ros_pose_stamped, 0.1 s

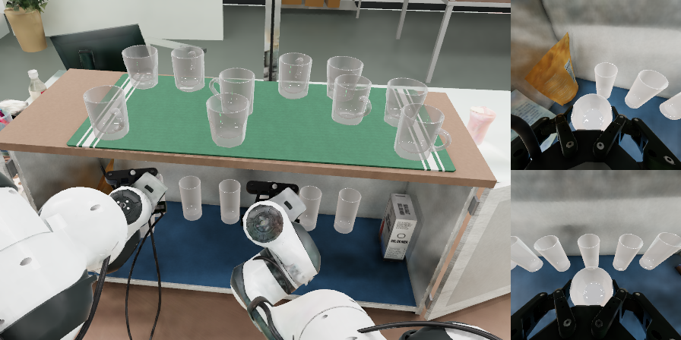R 603 -13 132, 73 -4 -69, -5 -100 1, 80. L 620 340 132, 69 19 -69, 25 -97 -1, 79. Camera -177 1 903, 79 3 -61, 6 -100 2
right_pose: {position: {x: 0.6029, y: -0.0133, z: 0.1323}, orientation: {x: 0.918, y: -0.020, z: 0.396, w: 0.016}}
right_gripper: {position: 0.0800}
left_pose: {position: {x: 0.6196, y: 0.3403, z: 0.1322}, orientation: {x: -0.913, y: -0.116, z: -0.387, w: 0.053}}
left_gripper: {position: 0.0793}

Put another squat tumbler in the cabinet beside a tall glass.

right_pose: {position: {x: 0.6205, y: -0.0035, z: 0.1154}, orientation: {x: 0.916, y: -0.012, z: 0.400, w: 0.010}}
right_gripper: {position: 0.0398}
left_pose: {position: {x: 0.6346, y: 0.3384, z: 0.1196}, orientation: {x: -0.914, y: -0.111, z: -0.388, w: 0.048}}
left_gripper: {position: 0.0396}
